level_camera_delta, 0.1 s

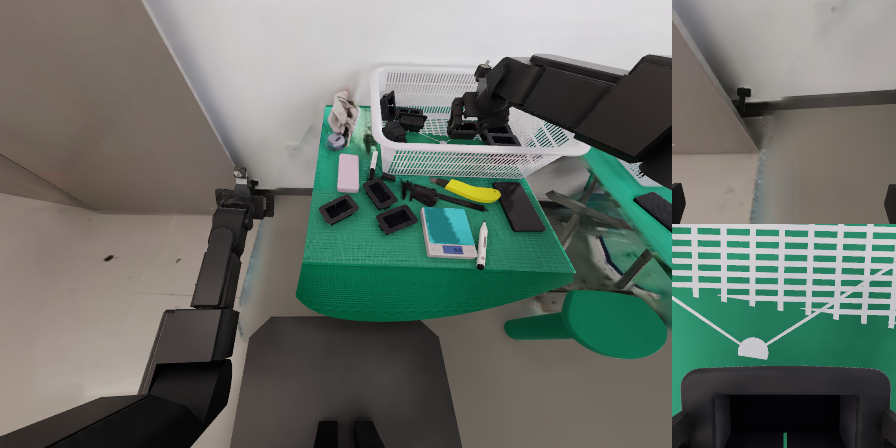R 364 386 534, 1 94 33, 100 0 -1, 82. L -250 509 388, -10 54 84, 99 17 1, 99. Base. Camera 460, 0 87 50, 100 0 0

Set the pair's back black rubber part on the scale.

R505500499500501500497 L500500500500500500499 B500500500
